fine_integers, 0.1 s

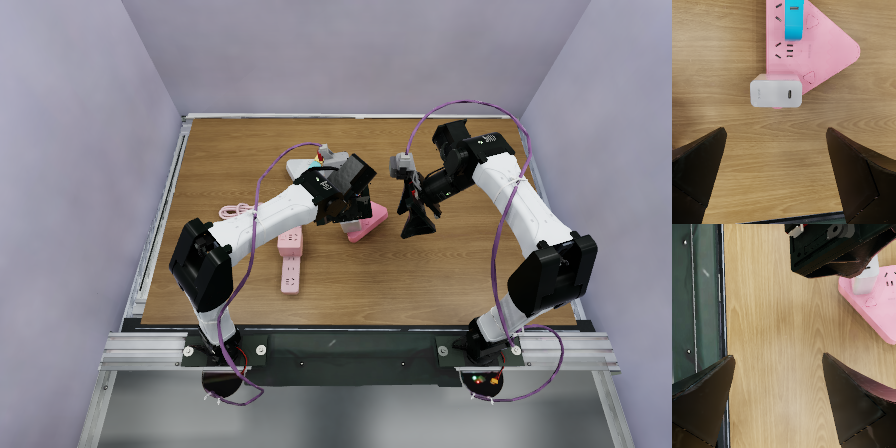R 245 -112 215, -16 77 -62, 96 -1 -27, 70. L 305 12 145, 55 -13 -83, 6 -98 19, 82. Camera -155 34 940, 48 0 -88, 0 -100 0
24513,-11241,21517,-17348,-15026,-5404,7017,30544,1246,14519,28474,1692,8463,8176

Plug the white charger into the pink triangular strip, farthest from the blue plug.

24514,-11241,21517,-17349,-15020,-5396,7078,30169,1383,15777,28279,1620,8549,8200
